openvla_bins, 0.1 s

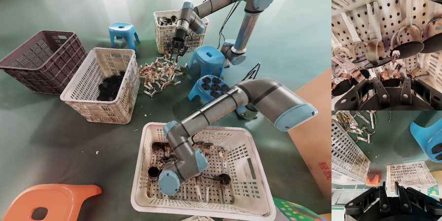R 49 -315 742, -25 96 8, 95 26 -14, 33. L 52 294 717, 14 13 98, -94 -28 17, 64. Camera 837, 0 -52 -85

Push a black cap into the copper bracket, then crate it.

128 128 128 128 128 128 97 128 128 128 128 129 128 228
